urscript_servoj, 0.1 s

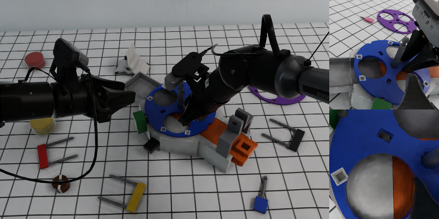R joints 31 121 -92 9 38 -23, 433 -1 71, 32 36 -88, 75 -66 0, 24. L joints 0 95 -54 -85 54 106, 384 126 187, 45 -81 -37, -80 -56 24, 33. Camera 17 48 581, 64 1 -77, -1 -100 -2
servoj([0.5468, 2.1105, -1.6069, 0.1591, 0.6587, -0.4036]) # right
rq_move(193) # right
servoj([0.0070, 1.6632, -0.9355, -1.4891, 0.9368, 1.8430]) # left
rq_move(170) # left

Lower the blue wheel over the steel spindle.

servoj([0.5446, 2.1171, -1.6120, 0.1624, 0.6667, -0.4063]) # right
rq_move(209) # right
rq_move(169) # left
